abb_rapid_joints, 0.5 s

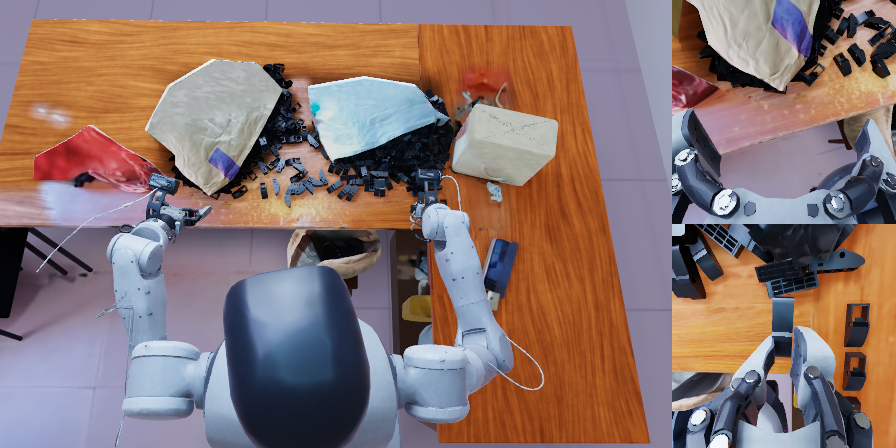R joints -80 -49 76 -99 -49 19 67, 488 -319 58, 53 5 -85, -2 -100 -8, 14. L joints 100 -73 -108 -117 55 -22 -62, 450 336 185, 76 -24 -60, -27 -96 4, 126. Camera 25 -49 1323, 30 -1 -95, 1 -100 1
T_ROB_R: MoveAbsJ [-80.4,-49.5,76.1,-99.0,-49.0,18.9,66.8], vmax, fine, tool0;
T_ROB_R: g_MoveTo 13.8;
T_ROB_L: MoveAbsJ [99.9,-72.7,-108.2,-116.8,55.4,-22.1,-62.3], vmax, fine, tool0;
T_ROB_L: g_MoveTo 126.2;

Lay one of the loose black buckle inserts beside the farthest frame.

T_ROB_R: MoveAbsJ [-78.1,-43.3,81.2,-88.8,-41.8,6.0,68.1], vmax, fine, tool0;
T_ROB_R: g_MoveTo 0.0;
